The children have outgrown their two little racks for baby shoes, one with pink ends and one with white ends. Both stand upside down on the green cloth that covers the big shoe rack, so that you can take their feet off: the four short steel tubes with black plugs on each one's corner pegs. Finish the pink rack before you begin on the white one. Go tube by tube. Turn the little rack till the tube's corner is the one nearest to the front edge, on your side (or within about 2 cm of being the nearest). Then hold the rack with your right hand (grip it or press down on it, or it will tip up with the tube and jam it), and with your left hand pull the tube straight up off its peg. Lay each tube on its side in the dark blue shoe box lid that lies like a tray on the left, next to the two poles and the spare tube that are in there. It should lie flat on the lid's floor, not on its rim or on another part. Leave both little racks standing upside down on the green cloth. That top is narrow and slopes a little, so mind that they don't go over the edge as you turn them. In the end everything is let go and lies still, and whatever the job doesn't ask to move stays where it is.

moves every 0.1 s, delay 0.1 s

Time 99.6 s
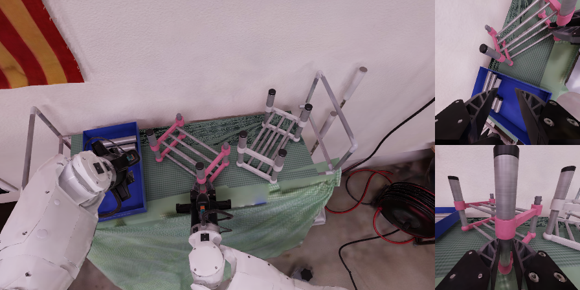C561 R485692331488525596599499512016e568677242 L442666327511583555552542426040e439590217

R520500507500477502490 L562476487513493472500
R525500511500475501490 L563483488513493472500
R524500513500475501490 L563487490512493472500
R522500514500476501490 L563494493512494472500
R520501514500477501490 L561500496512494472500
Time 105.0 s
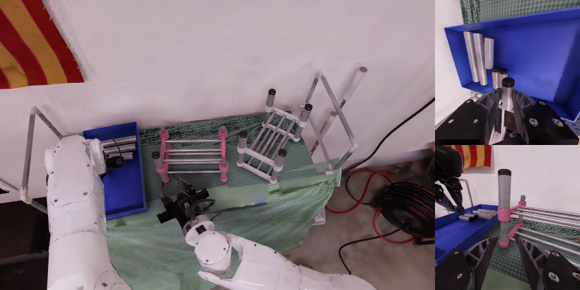C561 R459692328449525582585502552039e566673247 L408688333476592530520535408021e453613241

R498496500 L497499499
R499497500 L498500499
hold
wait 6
R492502511 L501512499
R485504522 L502524499
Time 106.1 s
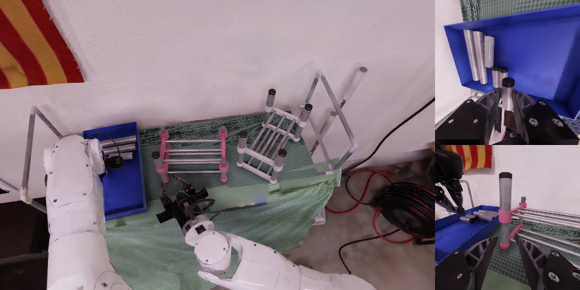C561 R457691329448524582585502553039e563672247 L407689333475592530520536409021e452614242

R484505526 L502531497
R486506524 L502529498
R492505515499500499460 L502517500499501499514
R498504506499500499460 L502507501500501499509
R500502502500501500474 L503500503501500500507
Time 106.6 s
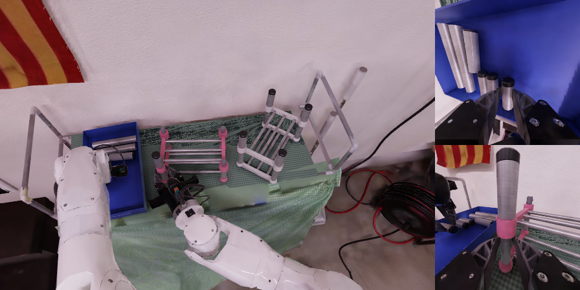C561 R452693338448524582585502553016e554665247 L407699332476592529519534408030e452618242

R500502500500501500484 L504500501
R500502500499500500484 L503500501
R500502500499500500484 L502500501
R500502500 L502500501
R501502500 L502500501
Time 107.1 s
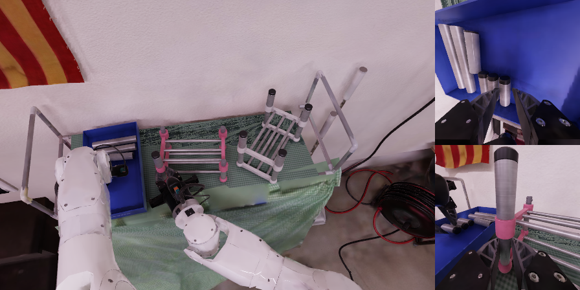C561 R452693338448524582585502553016e554665248 L408700332476592529519534408030e452618242

R501502500
R501502500
R501502500
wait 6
R503500496500494500490 L500486500
R506499492500489500490 L500472500
R508500491500488500490 L498471501502499497500
R507501490500488500490 L498481500503498494500
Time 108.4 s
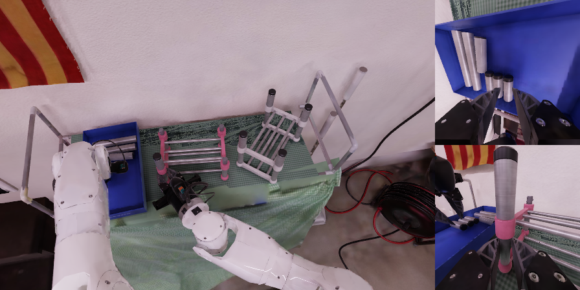C561 R453693336438524575578503563016e560667250 L409692333477593530520535408030e451614240

R504501494501493500490 L504484498507495485500
R502501498 L511479497511493478500
L520476494513491473511
L528476492514490471511
L536475489514490470507
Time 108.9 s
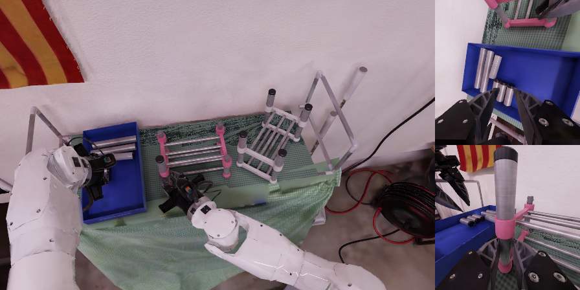C561 R454693334434524571574503568016e566668251 L419683332509589546545537419039e441607230

L540475487514491470500
L543474487515491470500
L543474487515491470500
L541475487514491470500
L539476489514491470500
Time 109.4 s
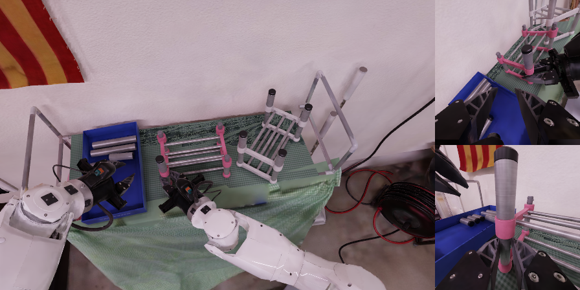C561 R454693334434523571574503568016e566668251 L441670326540560569574523437040e426605209

L532481492514492470500
L527486494514492470500
L514497496510493477500
L507504497506495483500
L501503499503497491500
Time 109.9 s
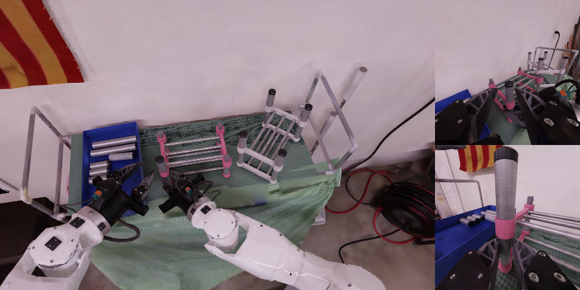C561 R454693334434523571574503568016e566668251 L453662325550523584586498449040e419613198

L500505498
L499501500
hold
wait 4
L504510509
L510520518
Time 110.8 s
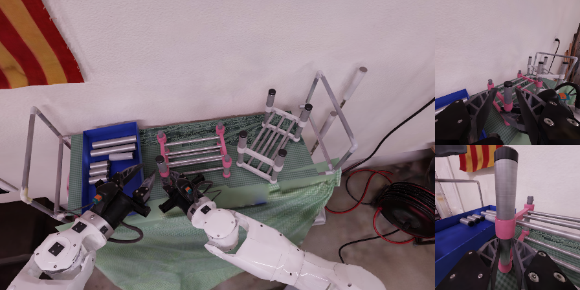C561 R454693334434523571574503568016e566668251 L453663325549521584587496450040e419615199

L517525521
L517523522
L511514514499501501460
L507507506499501501460
L502501502500500500474
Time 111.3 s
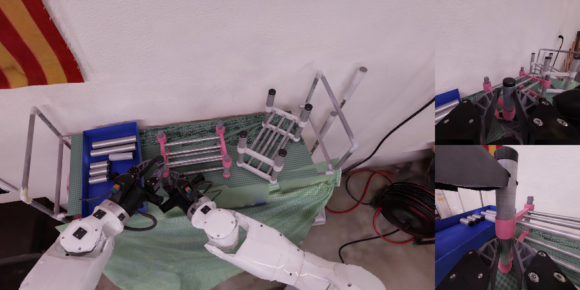C561 R454693335434523571574503567016e566668251 L458671333550522584587496450021e423616211

L501500501500500500480
R499501499 L500490501500500500480
R499501499 L500479502500500500480
L500475502500501502490
L500477502499502505490
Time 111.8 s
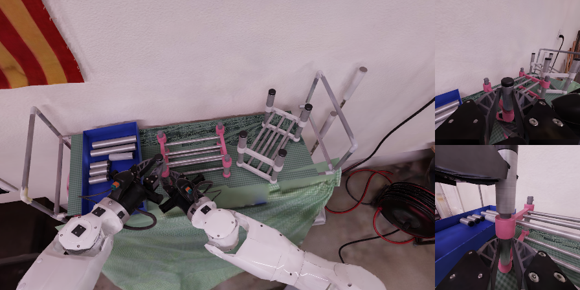C561 R454693334434523571574503568016e566668251 L458667334549524584587496450021e424613210

L494486500494505514490
L489495497489508521490
L475499497488509526490
L466506496487510528490
L455515493485510529490
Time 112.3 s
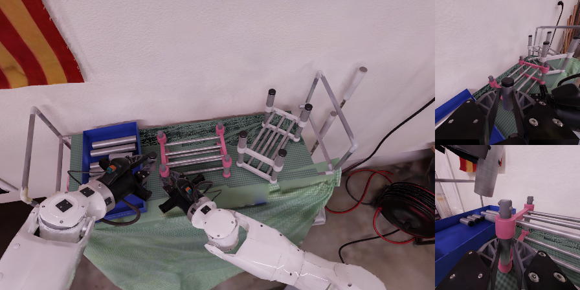C561 R454693334434523571574503568016e566668251 L451667332547552572578514439021e427606212

L451519492485510530490
R500501499500500500524 L448522491485510530490
R501501499500500500524 L448524491484510530490
R510497490500500500520 L450524491484510530490
R518489481 L454523491484510530490
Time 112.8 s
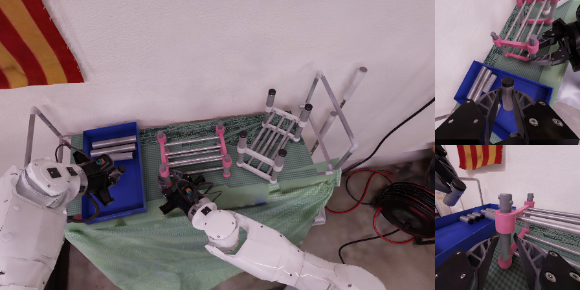C561 R456694333434525571574503567039e569670250 L423679326517588544549531419021e438602226

R522489478500502501500 L463522493484510530490
R522489481500504501500 L470522494484511529490
R537490484501509501500 L484518497487509523490
R554492486501514500500 L493515499490506518490
R564496491500514500500 L499507500495503509490
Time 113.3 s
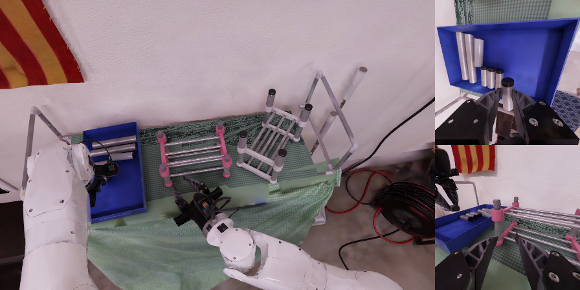C561 R474691324445525580583501556039e584677247 L409688324480595522523527406021e449606237

R566495497500514501500 L500502500498502503490
R570497502501514500500 L498500499
R568498501501513500500
R570499502500513500500
R569498502500514500500
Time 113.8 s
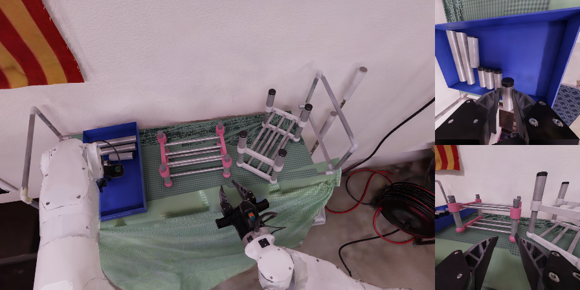C561 R509691323466525591594501535039e603681238 L409689324478595521520526406021e451607239

R568497503501515500500
R566497502501516500500
R549498505501515499500
R532499507501514500500
R513498505500507501500
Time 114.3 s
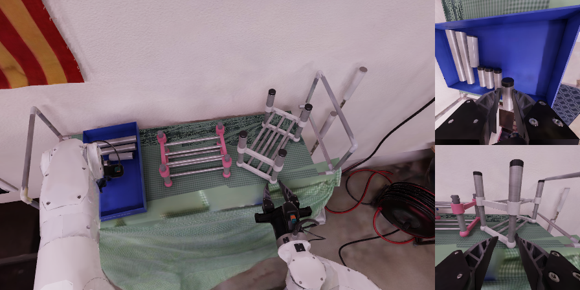C561 R537691325493525597600499508039e614682232 L409689324478595521520526406021e451607239

R503498501
R500497501
R500497500
R500497500
R500497501
R500498501
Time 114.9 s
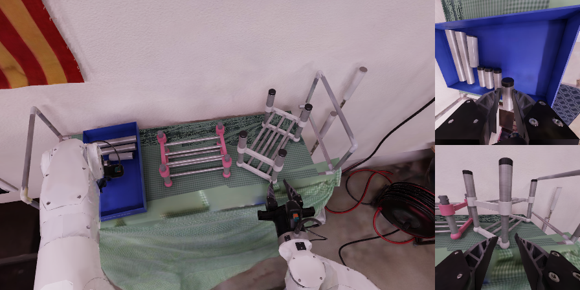C561 R538691325494525597600499507039e613682231 L409689324478595521520526406021e451607239

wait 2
L501512500
L501524500
L502530499
L503528499
L502516501500500499514
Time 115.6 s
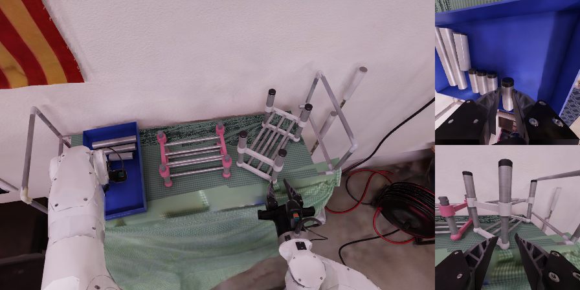C561 R538690325494525597600499507039e613682232 L409697324477595521520526405021e451610240

L502507501500500499509
R498502513 L501500502501500500507
R497505526 L502499501
R498506530 L501485500
R498506527 L500471501
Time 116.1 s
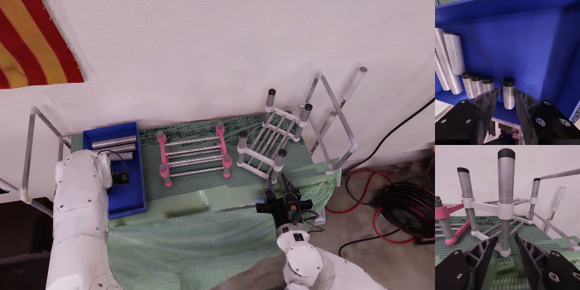C561 R537692333493525597600499507039e611682234 L410699323477595521520525405030e451610240

R498504516500501500460 L501468502503499496500
R499502507500501500460 L503473501504498493500
R499501501500500500474 L519471500508495486511
R500501500500500499484 L536466502511493480511
R500501500500500500484 L551466502512492479507
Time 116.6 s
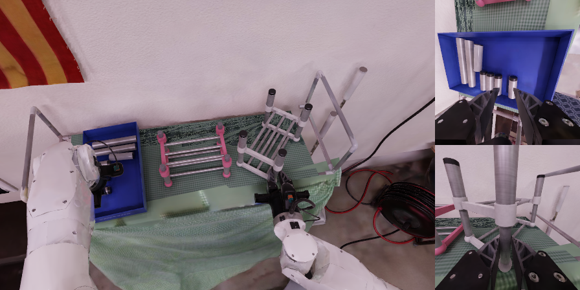C561 R537693337494525597600500506016e609681236 L418684324493596529531529410039e447601233

R500501500500500500484 L560470502512493480500
L568476500510495481500
L568477499509495483500
L568480498508495484500
L569481498508496485500
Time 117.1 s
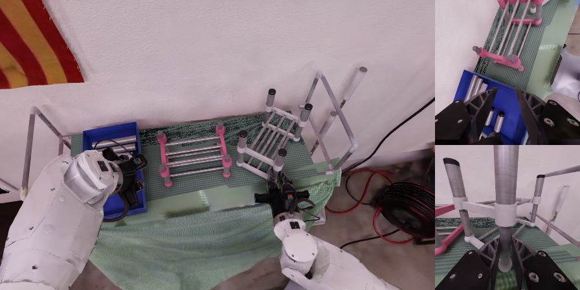C561 R537693337494525597600500506016e609681236 L446673324516589544550531419040e441591222

L568482497508496486500
L569482496508496486500
L569482496507496486500
L569483496507496486500
L569483496507496486500
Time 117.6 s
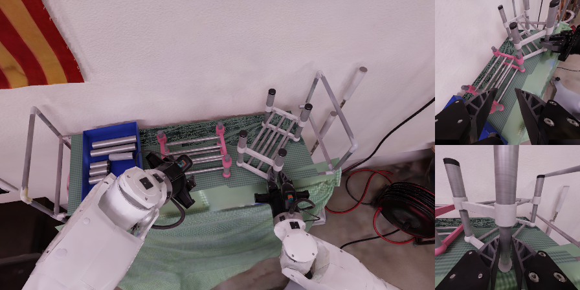C561 R537693337494525597600500506016e609681236 L484663324533574559566527430040e438589216

L569485495507497486500
L570485496508497485500
L570486496507496485500
L570487496507496484500
L571487497508496484500
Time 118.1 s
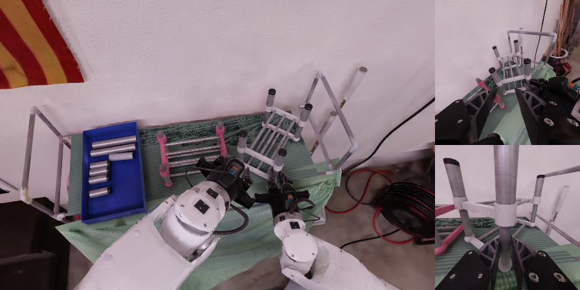C561 R537693337494525597600500506016e609681236 L517654323545553572578516440040e441591221

L569491501509495481500
L569494504511494478500
L549505506508495482500
L533512506506497486500
L513507507503498492500
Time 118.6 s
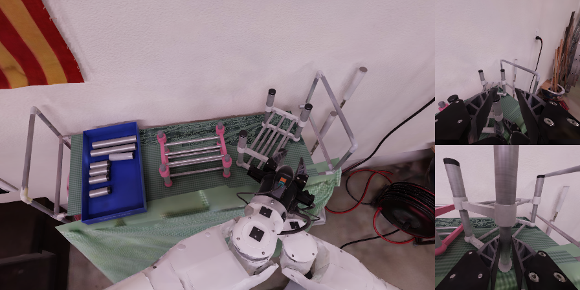C561 R537693337494525597600500506016e609681236 L543650327549523584587498450040e450598234

L505506500
hold
hold
hold
R506499501500493500490
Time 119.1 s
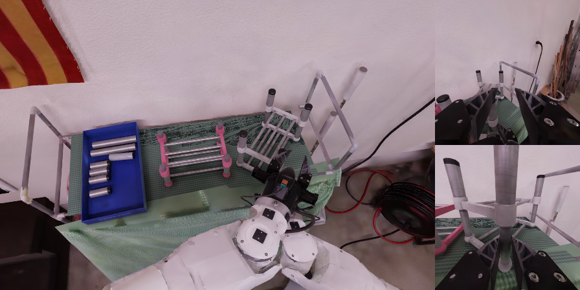C561 R537693337494525597600500506016e612679236 L544651327550522584586496450040e451601236

R512498502500487500490
R521498504500479501490
R526499506500473501490
R530499510500473500490
R528499512500474500490
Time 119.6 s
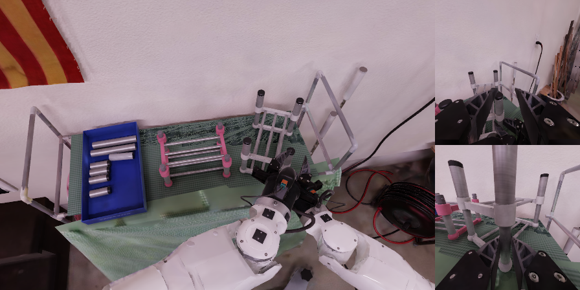C561 R543693338454524585588503547016e629670233 L544651327550522584586496450040e452601237

R523500512501480500490 L505507507
R518501511501486500490 L509515513
R509501506500493499490 L510521514
R505501504 L508522512
L503515507
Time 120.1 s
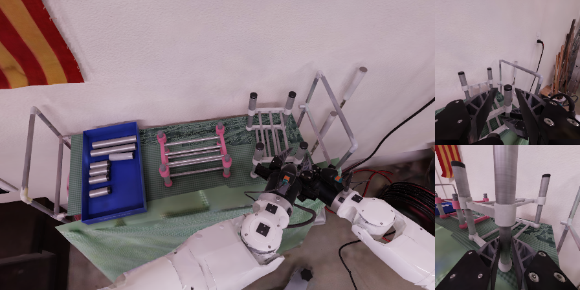C561 R549693342436524573575503566016e636662232 L547657332550522584587496450040e455604240

L501507502
hold
hold
L506511509
L511521518
L514524520
